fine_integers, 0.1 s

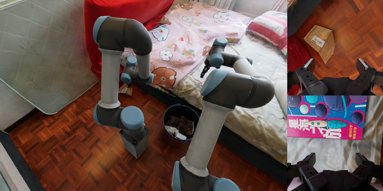R 697 141 476, 1 0 -100, -100 -5 -1, 83. L 312 630 320, -5 20 -98, -63 -76 -12, 85. Camera -194 10 1275, 43 37 -83, 66 -75 1
69690,14121,47598,-22741,21542,-170,8312,31234,63042,32009,-27940,9889,1727,8486

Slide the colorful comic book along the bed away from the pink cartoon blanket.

72698,14187,47494,-22420,21950,-106,8500,31230,63031,32000,-27949,9909,1709,8500
